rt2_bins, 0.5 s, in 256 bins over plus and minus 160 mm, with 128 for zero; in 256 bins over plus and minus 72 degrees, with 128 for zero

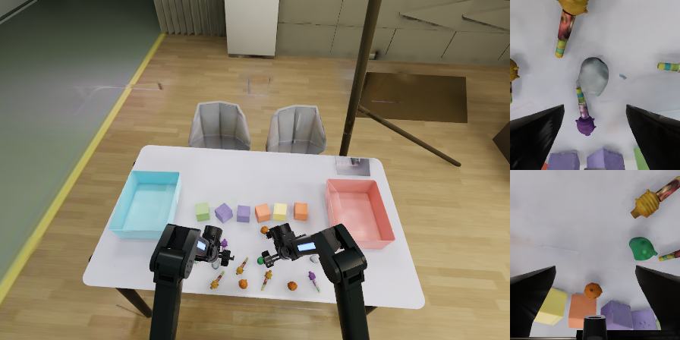R 387 -105 94, 30 9 -95, -36 93 -3, 84. L 393 162 69, 26 -5 -96, 22 98 1, 60. Camera -42 35 1152, 64 -4 -77, -4 -100 2

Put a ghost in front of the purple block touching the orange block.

0 127 130 125 128 129 129 0 127 128 128 128 128 127 68
